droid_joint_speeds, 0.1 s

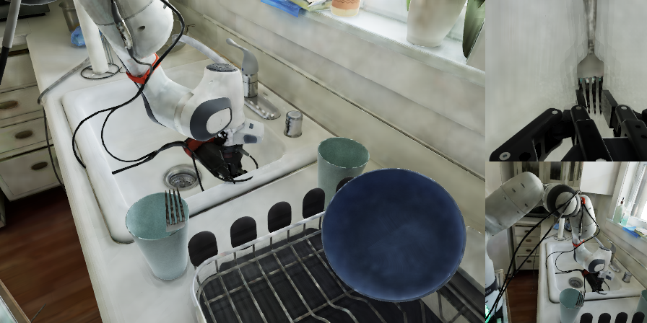R joints -9 49 0 -107 -10 157 13, 602 -90 -147, -1 -6 -100, 19 98 -6, 23. Camera 130 -522 486, 59 49 -64, 64 -77 0

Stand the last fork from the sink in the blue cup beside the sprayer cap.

[0.14, -0.64, -0.12, -0.26, -0.03, -0.33, 0.36, 1.00]
